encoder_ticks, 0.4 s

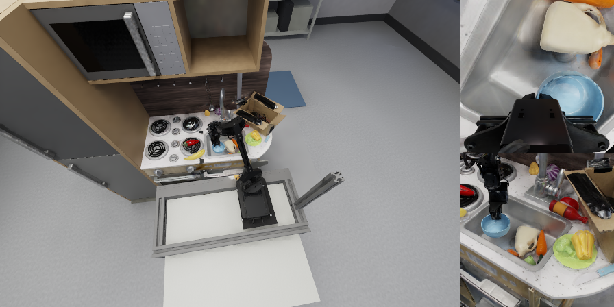R joints 25 30 14 3 45 80, 314 146 71, -2 1 -100, -84 -54 1, 4. Camera -272 124 926, 51 -6 -86, -14 -99 -1
2328,2389,2209,2084,2560,2957,4

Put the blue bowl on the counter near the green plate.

2328,2319,2202,2077,2626,2965,0
